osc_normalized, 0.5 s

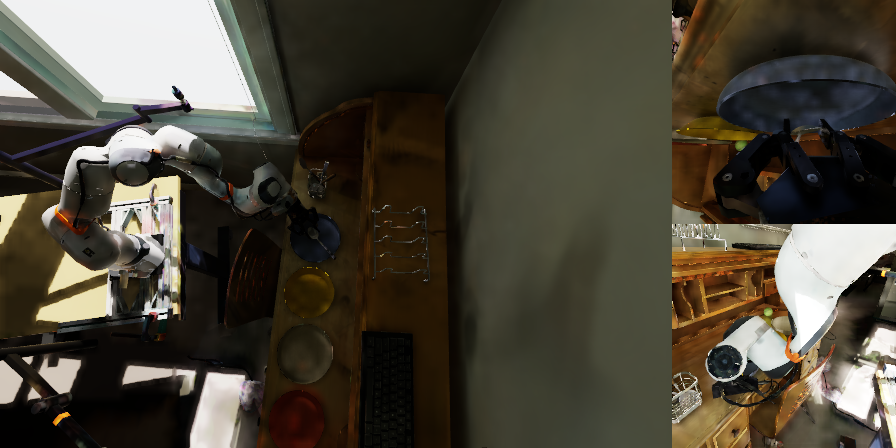R 681 4 47, 43 -66 -62, 83 55 -1, 38. Camera 739 -320 1270, 3 28 -96, 99 -13 0

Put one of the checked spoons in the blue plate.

[0.003, 0.000, -0.075, 0.000, 0.000, 0.000, 1.00]
